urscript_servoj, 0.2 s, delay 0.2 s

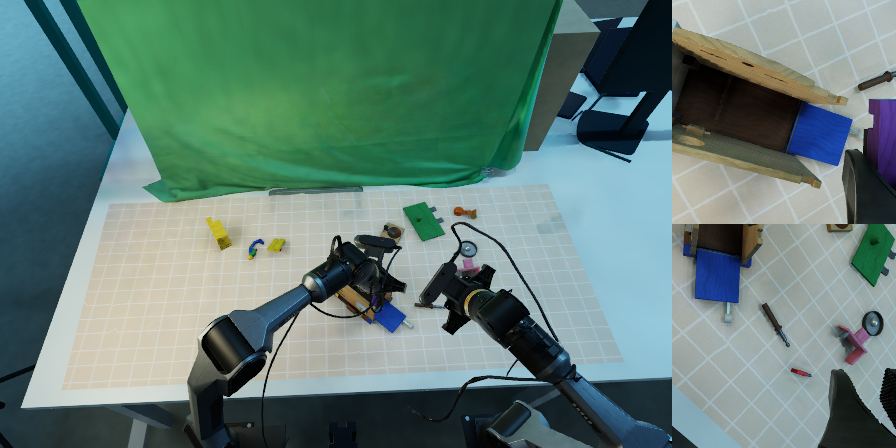R joints 36 60 -57 -19 64 -15, 238 -204 244, 55 3 -83, 69 -58 43, 23. L joints -53 108 -94 -2 56 -27, 299 -62 153, 21 -32 -92, -39 -89 22, 9. Camera -112 33 1027, 56 0 -83, -2 -100 -2
servoj([0.6291, 1.0434, -0.9908, -0.3354, 1.1116, -0.2590]) # right
rq_move(197) # right
servoj([-0.9219, 1.8912, -1.6366, -0.0361, 0.9833, -0.4670]) # left
rq_move(232) # left

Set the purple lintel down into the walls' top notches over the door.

servoj([0.4221, 1.0561, -1.0430, -0.1590, 1.0701, -0.1411]) # right
servoj([-0.9452, 2.0053, -1.7261, 0.0505, 1.0407, -0.2249]) # left
rq_move(255) # left
